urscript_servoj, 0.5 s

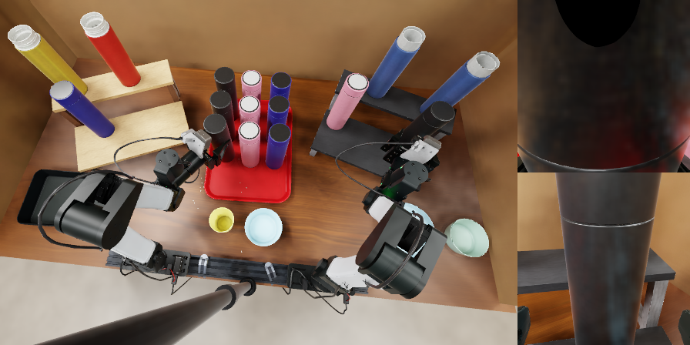R joints -30 96 34 58 0 -1, 401 -475 212, 87 -48 -7, -49 -87 0, 92. L joints -11 98 21 73 22 3, 374 99 171, 82 -57 -6, -57 -82 0, 63. Camera 16 -48 866, 34 2 -94, 10 -99 2
servoj([-0.5248, 1.6680, 0.5977, 1.0160, -0.0029, -0.0095]) # right
rq_move(3) # right
servoj([-0.1945, 1.7133, 0.3580, 1.2816, 0.3849, 0.0559]) # left
rq_move(81) # left

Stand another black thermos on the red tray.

servoj([-0.5241, 1.8509, 0.8323, 0.9534, -0.0108, -0.0119]) # right
rq_move(1) # right
servoj([-0.1943, 1.8094, 0.3361, 1.3644, 0.3762, 0.0550]) # left
rq_move(194) # left
